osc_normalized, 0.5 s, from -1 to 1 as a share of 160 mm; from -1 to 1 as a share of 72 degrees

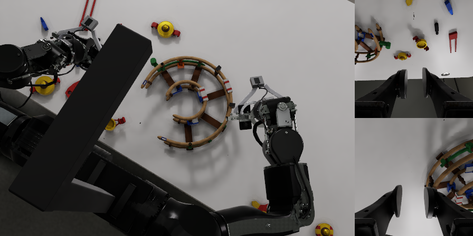R 350 -149 115, 21 19 -96, -61 79 2, 37. L 265 276 200, 57 -3 -82, 5 100 0, 26. Camera 38 -107 1193, 18 11 -98, 53 -85 0

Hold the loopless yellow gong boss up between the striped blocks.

[-0.315, -0.717, -0.026, -0.026, 0.079, -0.240, 0.11, 0.000, 0.000, 0.000, 0.000, 0.000, 0.000, 0.38]
